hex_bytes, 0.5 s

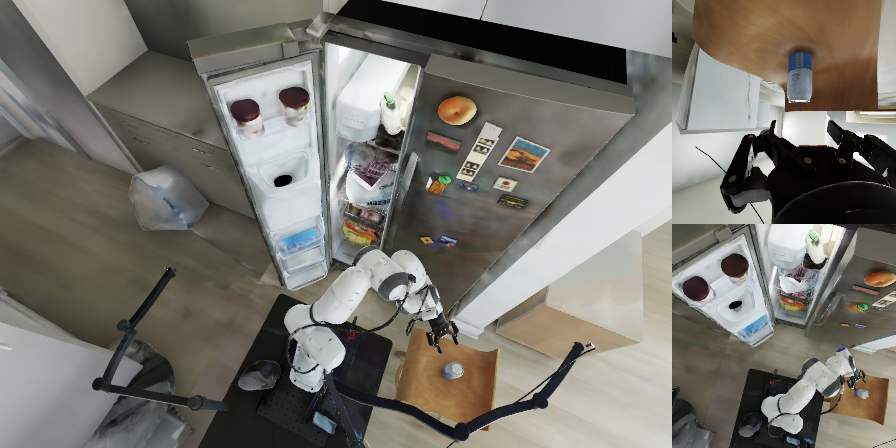R 509 1526 293, 36 42 -83, 90 6 43, 88. Camera 2299, 0 85 53, 100 0 0

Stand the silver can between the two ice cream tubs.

800800800800800800002
